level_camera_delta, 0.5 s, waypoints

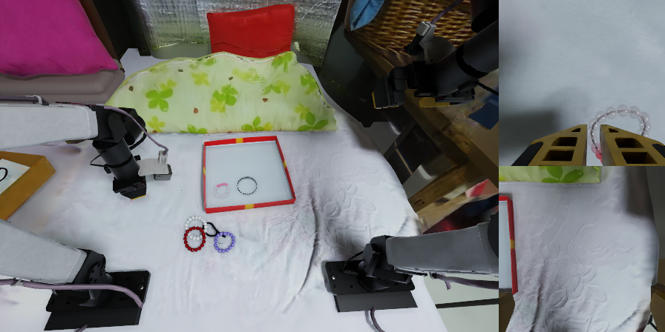R 333 247 371, -3 88 47, 100 -1 7, 94. L -290 502 291, -1 100 -7, 40 -6 -91, 7. Camera 556, 3 79 61, 100 -3 0

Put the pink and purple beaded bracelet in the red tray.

R500500500500500500501 L502485511506500500493
